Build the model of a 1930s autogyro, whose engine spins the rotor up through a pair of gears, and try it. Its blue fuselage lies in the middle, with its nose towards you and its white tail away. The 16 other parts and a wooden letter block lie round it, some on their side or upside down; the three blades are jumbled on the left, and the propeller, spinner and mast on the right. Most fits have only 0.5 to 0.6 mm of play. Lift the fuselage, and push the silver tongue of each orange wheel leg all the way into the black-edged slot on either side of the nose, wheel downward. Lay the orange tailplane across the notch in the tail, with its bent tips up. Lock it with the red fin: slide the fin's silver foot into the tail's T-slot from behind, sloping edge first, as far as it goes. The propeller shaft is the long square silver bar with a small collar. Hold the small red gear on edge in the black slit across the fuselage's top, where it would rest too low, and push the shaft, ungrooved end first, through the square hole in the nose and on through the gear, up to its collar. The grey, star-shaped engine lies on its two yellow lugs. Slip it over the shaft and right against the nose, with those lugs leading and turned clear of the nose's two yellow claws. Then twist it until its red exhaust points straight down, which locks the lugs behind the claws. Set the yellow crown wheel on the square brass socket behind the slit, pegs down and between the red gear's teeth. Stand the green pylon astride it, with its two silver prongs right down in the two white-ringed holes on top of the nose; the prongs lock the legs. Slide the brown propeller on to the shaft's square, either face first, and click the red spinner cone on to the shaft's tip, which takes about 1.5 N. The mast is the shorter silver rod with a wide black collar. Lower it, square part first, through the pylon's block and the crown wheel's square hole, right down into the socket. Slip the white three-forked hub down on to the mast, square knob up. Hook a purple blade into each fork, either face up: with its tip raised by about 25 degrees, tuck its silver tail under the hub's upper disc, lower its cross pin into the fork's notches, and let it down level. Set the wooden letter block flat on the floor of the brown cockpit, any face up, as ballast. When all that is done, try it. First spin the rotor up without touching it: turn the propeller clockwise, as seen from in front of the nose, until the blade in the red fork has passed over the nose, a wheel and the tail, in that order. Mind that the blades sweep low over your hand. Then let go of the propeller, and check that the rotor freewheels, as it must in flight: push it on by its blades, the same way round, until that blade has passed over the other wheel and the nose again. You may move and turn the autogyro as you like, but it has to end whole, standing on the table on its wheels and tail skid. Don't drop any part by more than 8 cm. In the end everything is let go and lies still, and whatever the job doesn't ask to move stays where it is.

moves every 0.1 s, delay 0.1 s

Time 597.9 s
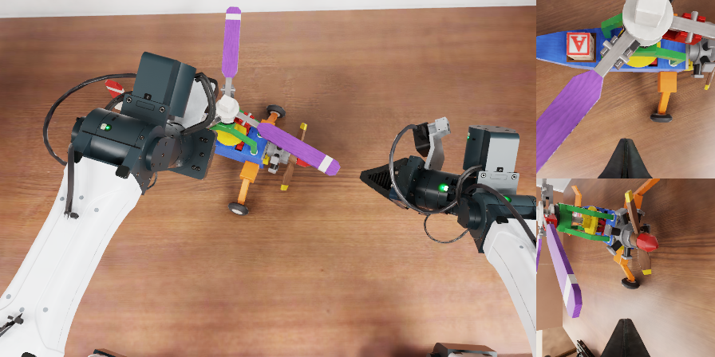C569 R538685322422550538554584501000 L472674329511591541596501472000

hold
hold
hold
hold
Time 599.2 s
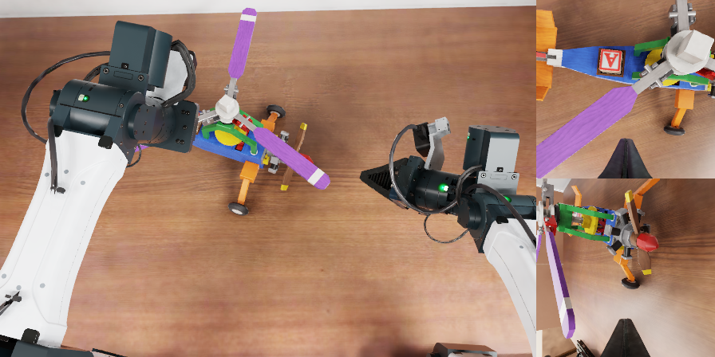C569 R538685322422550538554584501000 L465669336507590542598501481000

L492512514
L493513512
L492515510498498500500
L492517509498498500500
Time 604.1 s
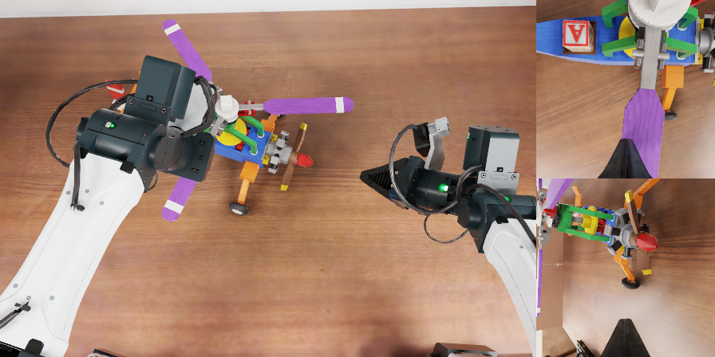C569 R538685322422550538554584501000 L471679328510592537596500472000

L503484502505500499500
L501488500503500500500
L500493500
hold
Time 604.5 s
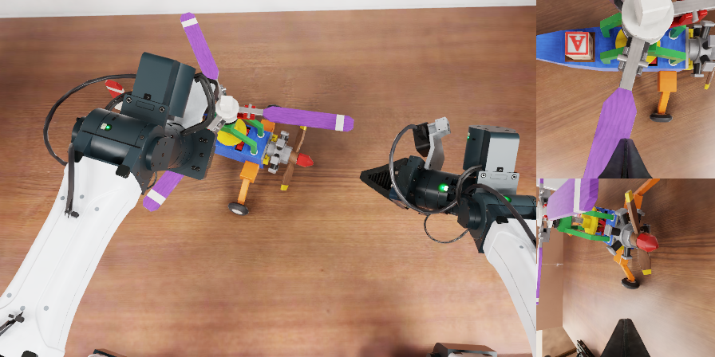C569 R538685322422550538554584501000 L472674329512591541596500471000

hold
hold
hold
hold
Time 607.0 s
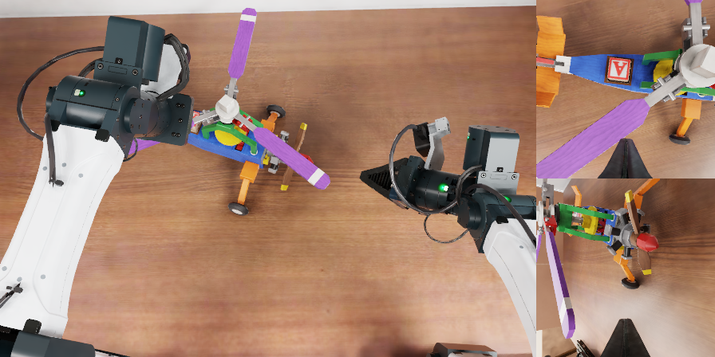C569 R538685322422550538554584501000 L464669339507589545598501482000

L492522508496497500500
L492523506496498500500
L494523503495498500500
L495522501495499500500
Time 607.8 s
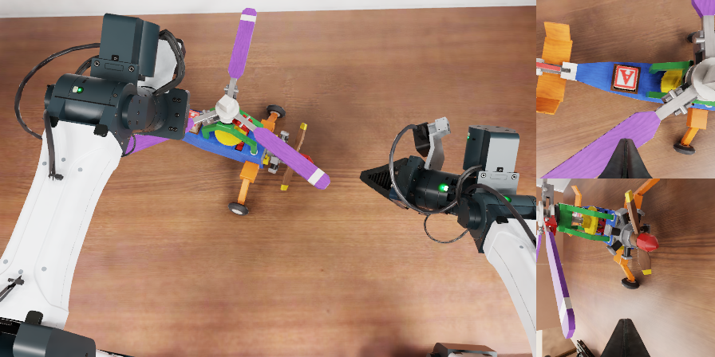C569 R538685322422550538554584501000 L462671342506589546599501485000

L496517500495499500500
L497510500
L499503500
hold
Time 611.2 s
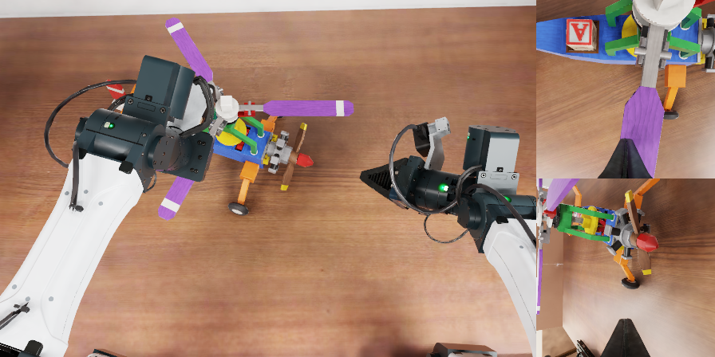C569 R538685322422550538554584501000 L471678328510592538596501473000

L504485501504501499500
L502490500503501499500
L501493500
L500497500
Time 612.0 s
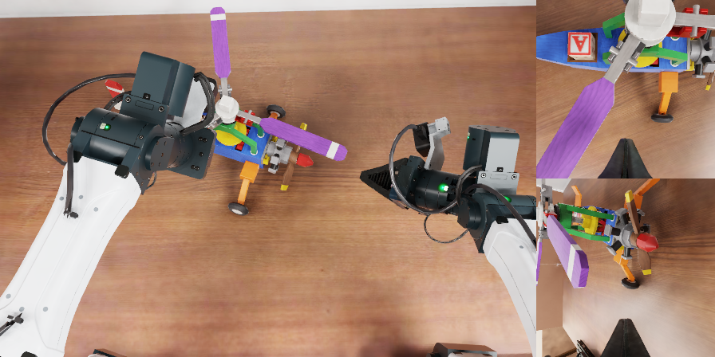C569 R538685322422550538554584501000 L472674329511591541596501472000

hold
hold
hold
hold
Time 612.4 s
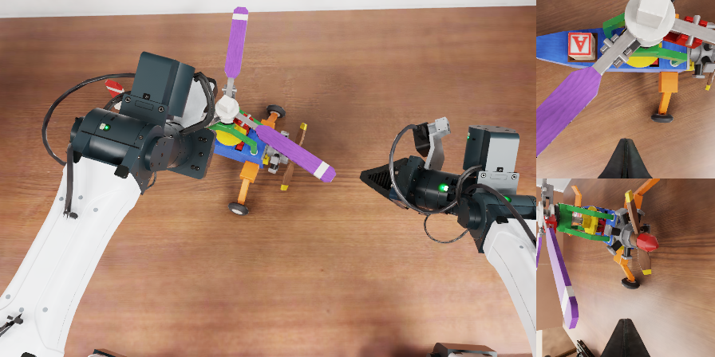C569 R538685322422550538554584501000 L472674329511590541596501472000

hold
hold
hold
hold
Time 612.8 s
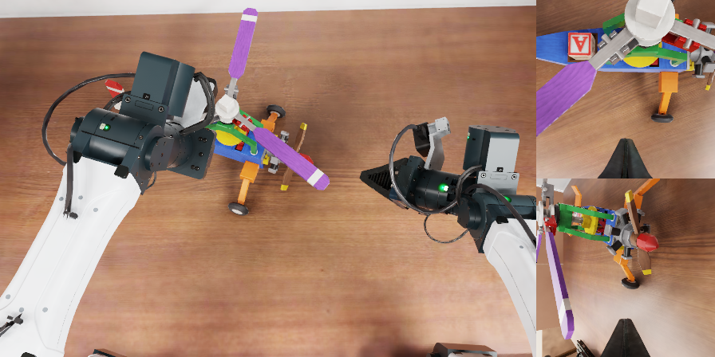C569 R538685322422550538554584501000 L472674329511590541596501472000

hold
L492490509500497500500
L484480519500494500500
L480485529501492500500
L480501530500492500500
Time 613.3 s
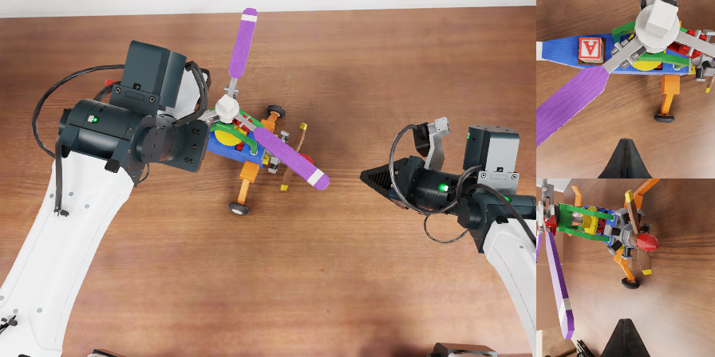C569 R538685322422550538554584501000 L469668331510590543597501475000

L483514524497493500500
L487513521497494500500
L491511519499496500500
L493511516500497500500
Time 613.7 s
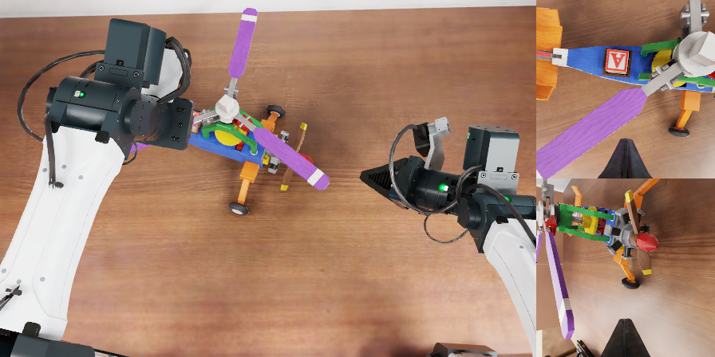C569 R538685322422550538554584501000 L464670337507590542598501482000

L494513513499497500500
L494515511498497500500
L494517511498497500500
L494518510498497500500
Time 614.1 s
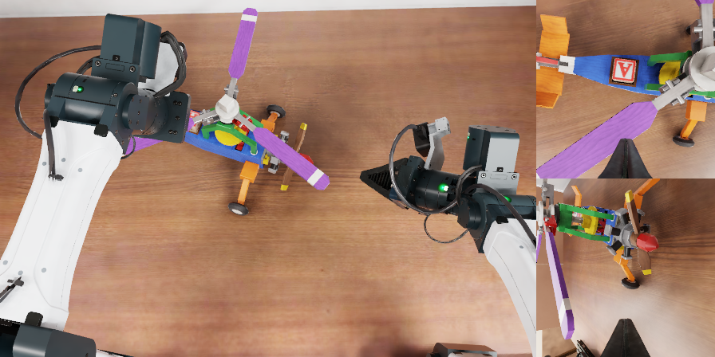C569 R538685322422550538554584501000 L462670340506589544599501484000

L494520508497497500500
L495521505495497500500
L496521503495498500500
L496520502495498500500
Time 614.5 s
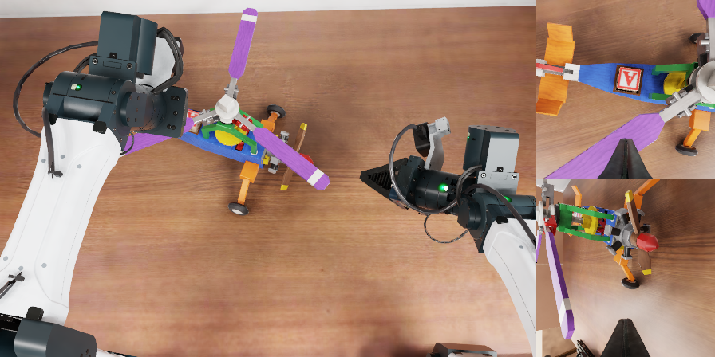C569 R538685322422550538554584501000 L462671342506589546599501485000

L497518502495498500500
L497518502495498500500
L498518502495499500500
L498515501496499500500
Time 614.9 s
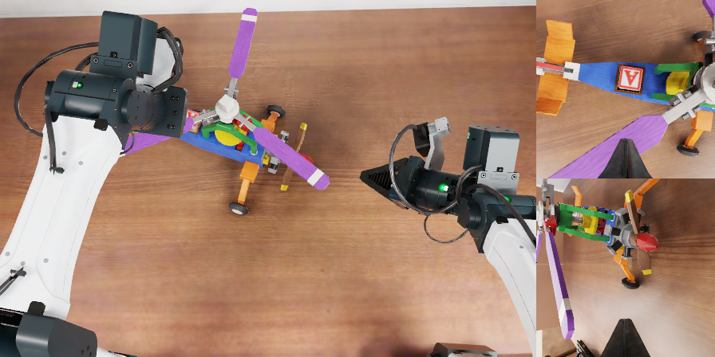C569 R538685322422550538554584501000 L461672343506589544599501485000

L499509500
L500503500
hold
hold
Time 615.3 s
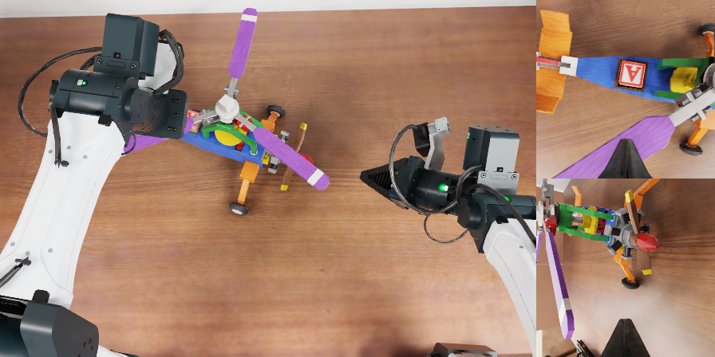C569 R538685322422550538554584501000 L461675343505591542599501486000

L498504513500498500500
L496507526500497500500
L496513524
L498513517503498500500
L500511503504500500500
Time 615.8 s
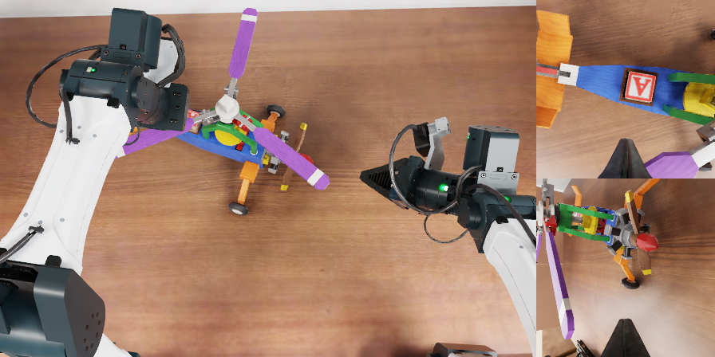C569 R538685322422550538554584501000 L460681349504591541599501488000

L501517491
L502509478500501500500
L505495471502502500500
L511485468504504500500
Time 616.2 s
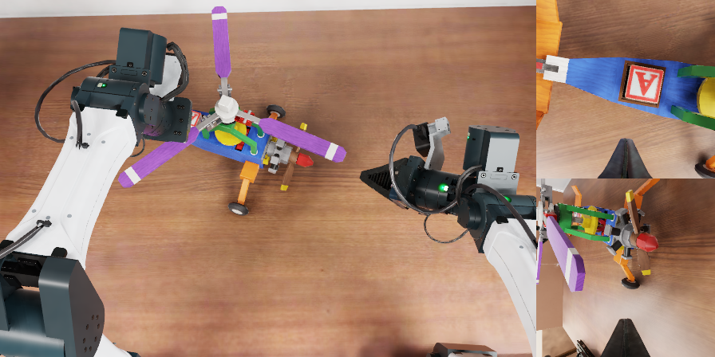C569 R538685322422550538554584501000 L459690344504593538599501488000

L517482469505506499500
L520486472504507500500
L520489476504507500500
L518490481503507500500
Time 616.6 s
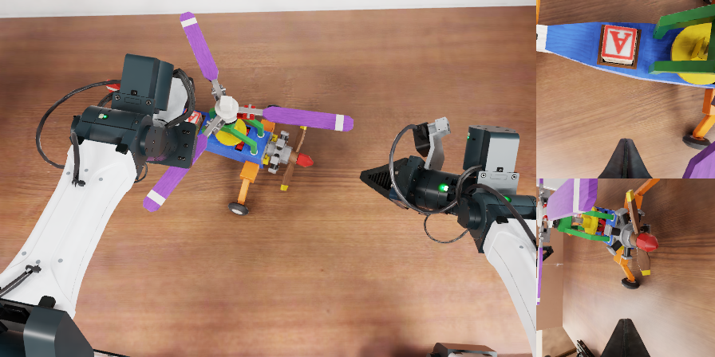C569 R538685322422550538554584501000 L464688335507592539598501481000

L516490485503506500500
L516490487503506500500
L516490487503506500500
L514480489503505500500
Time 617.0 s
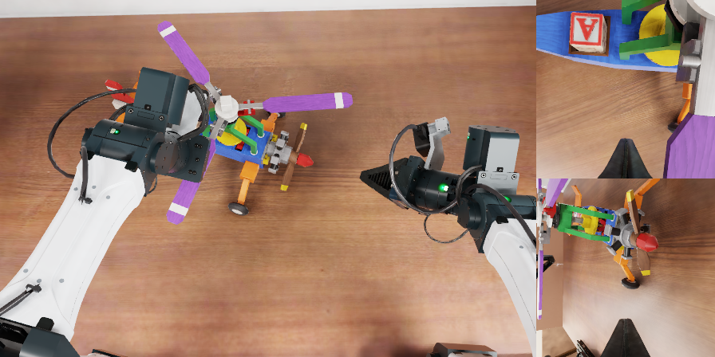C569 R538685322422550538554584501000 L469688331509592539597501476000

L511470491503504500500
L507459495504502499500
L506446503507501498500
L505454504507501498500
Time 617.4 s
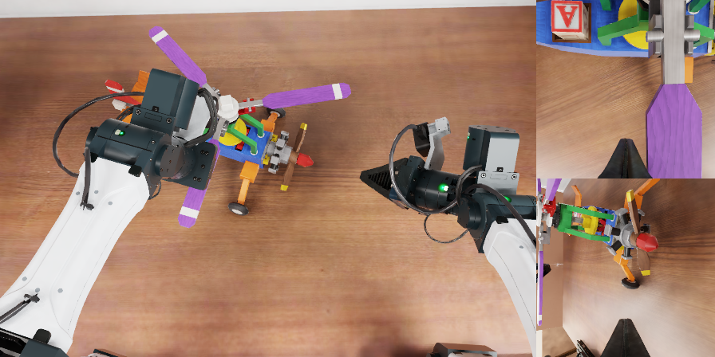C569 R538685322422550538554584501000 L471682328509593536596501473000

L505468504507501498500
L504480501505501499500
L504482500504501499500
L504482500504501499500
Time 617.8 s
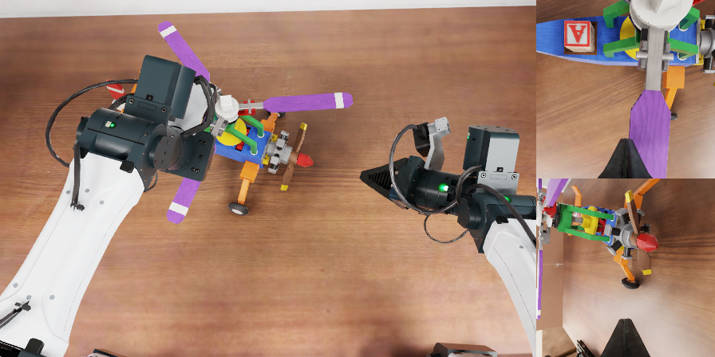C569 R538685322422550538554584501000 L471679329510592538596501473000

L504482500505501499500
L503485501505501499500
L501489500503500500500
L500493501
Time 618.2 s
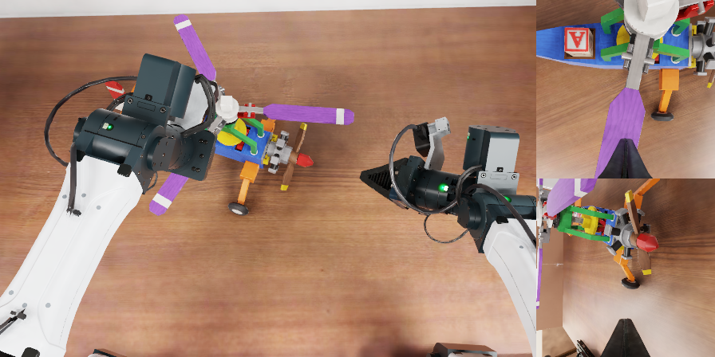C569 R538685322422550538554584501000 L472675329511591540596501472000

L500498500
hold
hold
hold
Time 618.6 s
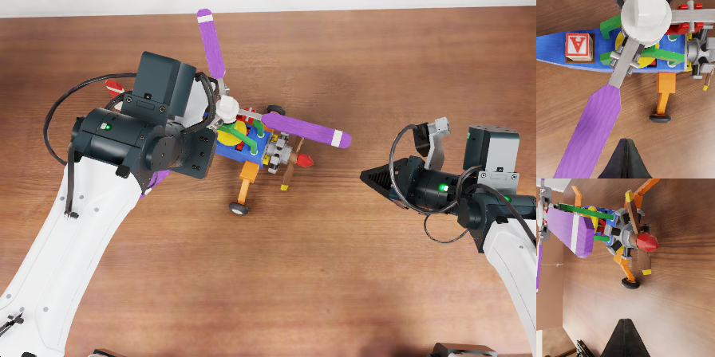C569 R538685322422550538554584501000 L472674329512590541596500472000

hold
hold
hold
hold
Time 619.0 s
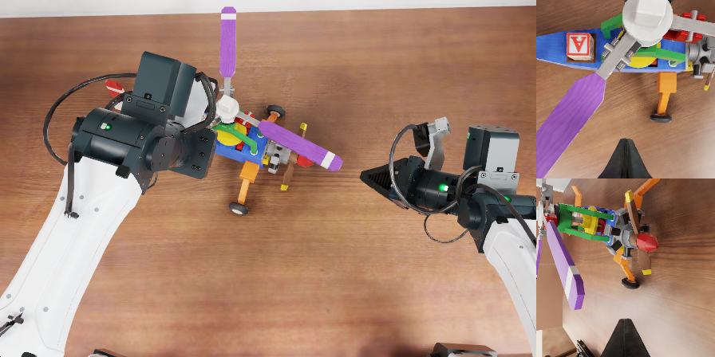C569 R538685322422550538554584501000 L472674329511590541596501472000

hold
hold
hold
hold
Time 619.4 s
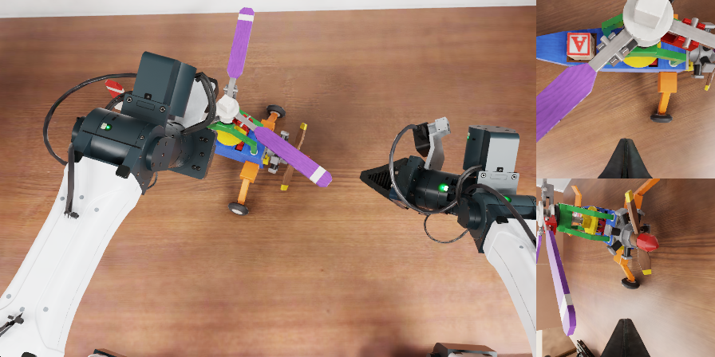C569 R538685322422550538554584501000 L472674329511591541596501472000

hold
hold
hold
L515501501500504500500
L530501502500508500500
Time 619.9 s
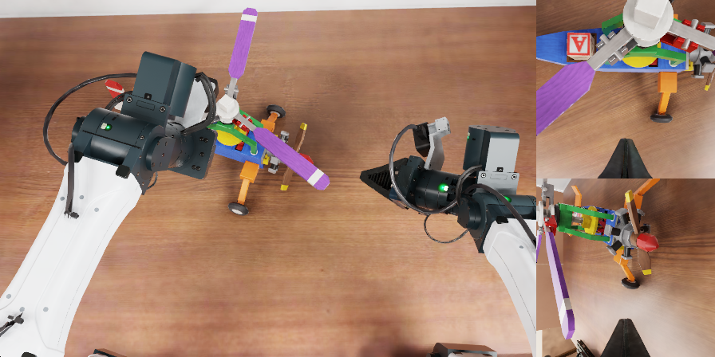C569 R538685322422550538554584501000 L473674329511590541596501471000

L532501504500508500500
L532504507499508500500
L531505507499507500500
L531505507499508500500
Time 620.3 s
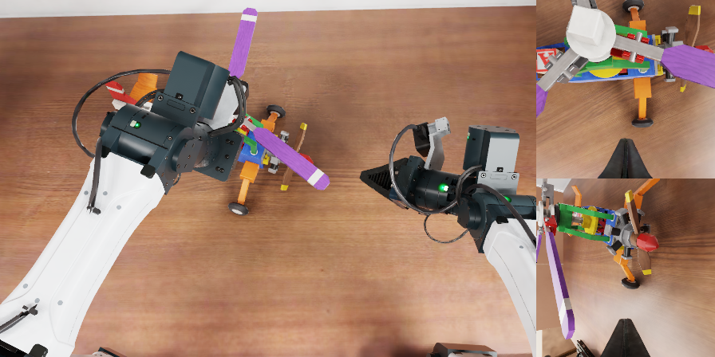C569 R538685322422550538554584501000 L483674329515590540592501462000

L522504506500505500500
L518504506500504500500
L517504507500504500500
L517503508500504500500
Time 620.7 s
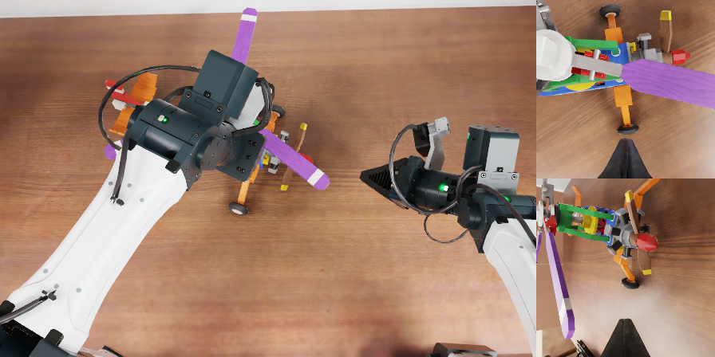C569 R538685322422550538554584501000 L491674329518591538590501455000

L515504507500504500500
L513504506500503500500
L513504506500503500500
L513504506500503500500
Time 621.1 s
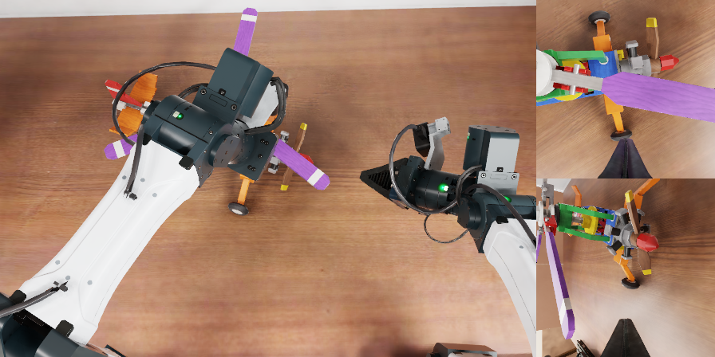C569 R538685322422550538554584501000 L495674329519591538588501453000

L512504506500503500500
L510504506
L507504506
L505504506
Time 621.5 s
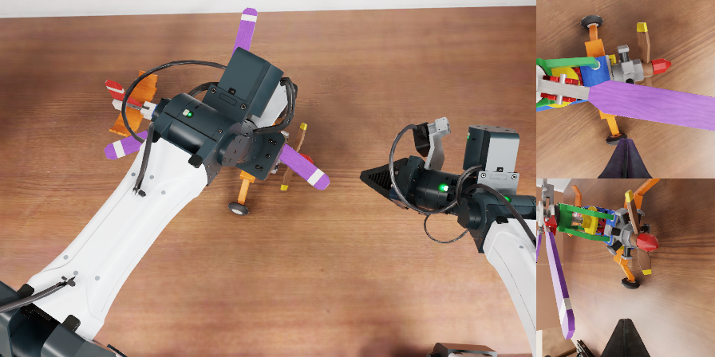C569 R538685322422550538554584501000 L497675329520591537587501451000

L505503506
L505503506
L504503504
L502502502
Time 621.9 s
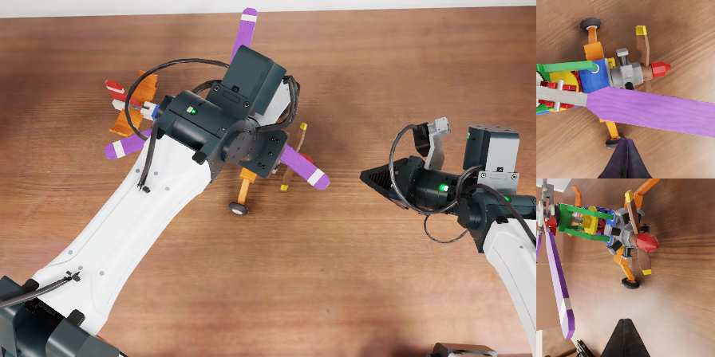C569 R538685322422550538554584501000 L498675330520591537587501451000

hold
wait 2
L494507496
L488515492500499500500
L486525490
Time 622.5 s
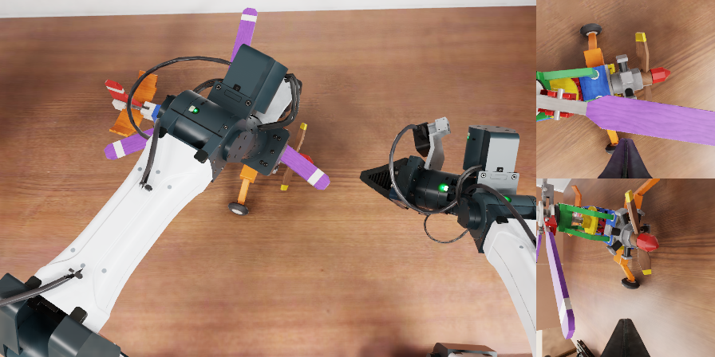C569 R538685322422550538554584501000 L498676332521590539587501451000

L488528489
L496520497499500500500
L502516501
L510510509499501500500
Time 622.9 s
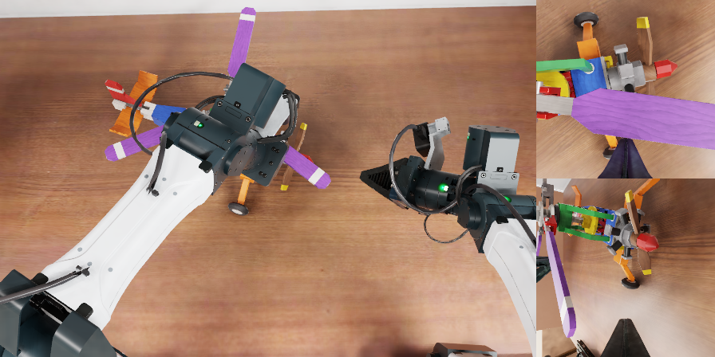C569 R538685322422550538554584501000 L498683331521590539587501450000

L515511514497502501500
L519506522
L519501525
L514500522
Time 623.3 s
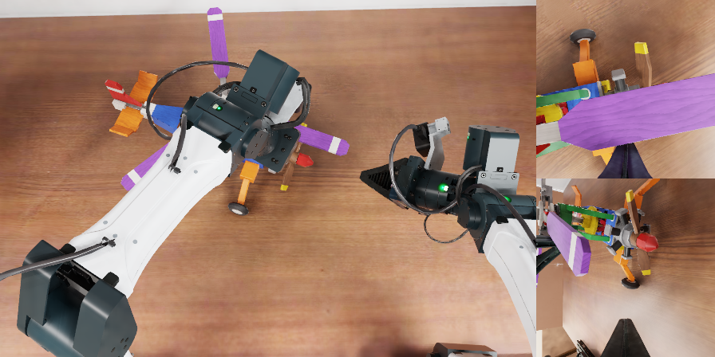C569 R538685322422550538554584501000 L504685339521590538586501450000

L509501518499500500500
L504501515498499501500
L501501514
L499501514498498500500
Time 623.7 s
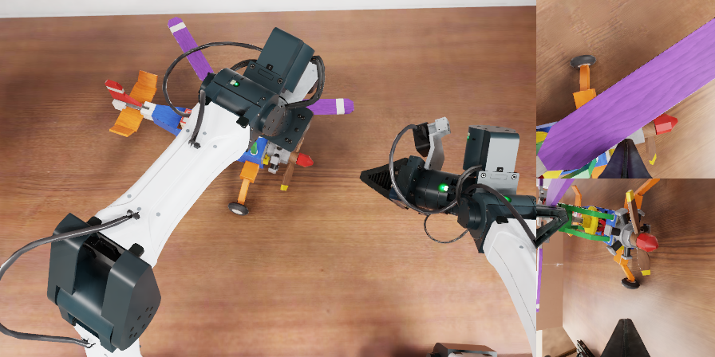C569 R538685322422550538554584501000 L508685345521590538586501450000

L498502514
L496492511498498500500
L494483509498498500500
L495472505
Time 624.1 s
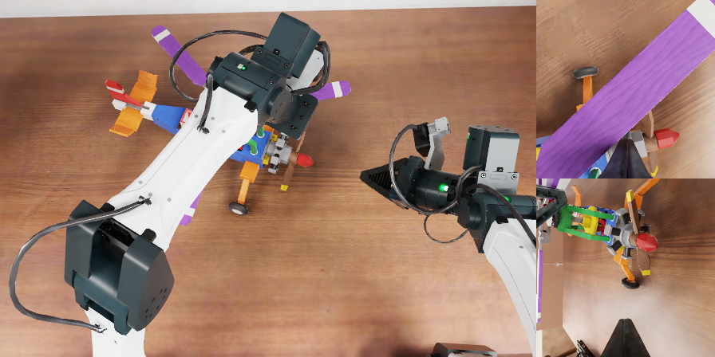C569 R538685322422550538554584501000 L509683349520590538587501450000

L495468503
L495480502
L496494502
L495505501497499501500
